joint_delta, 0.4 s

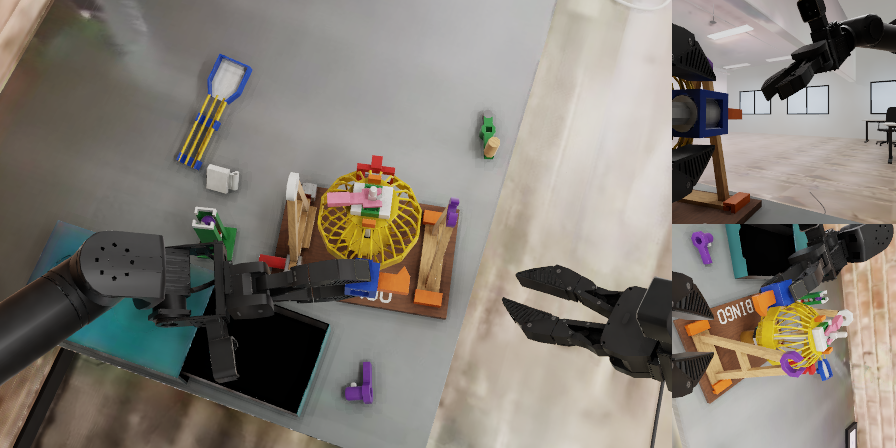R joints -110 -110 121 -145 -64 27 22, 355 -184 181, 44 69 -57, 84 -54 -1, 32. L joints -66 55 -93 -91 -41 -38 32, 389 4 140, 11 -99 1, 2 -1 -100, 62. Camera 154 42 1013, 33 0 -94, -1 -100 0

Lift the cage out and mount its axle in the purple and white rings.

R500500500500500500500501 L500500500497504501491460
